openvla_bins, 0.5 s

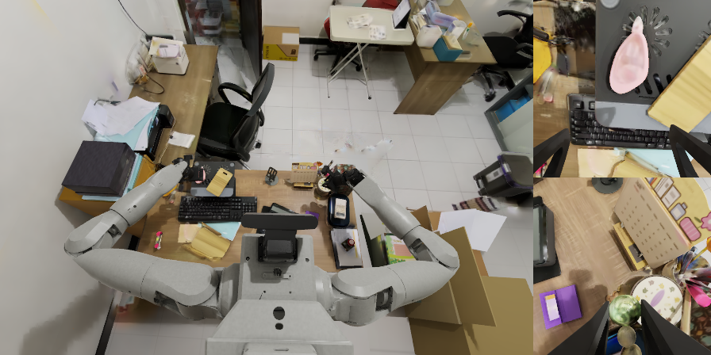R 317 32 1293, -47 14 87, 52 -75 40, 28. L -391 5 1267, -2 25 97, 100 -7 3, 89. Camera 1361, 1 -45 -89

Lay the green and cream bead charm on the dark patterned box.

209 78 142 128 128 129 0 128 128 128 128 128 128 255
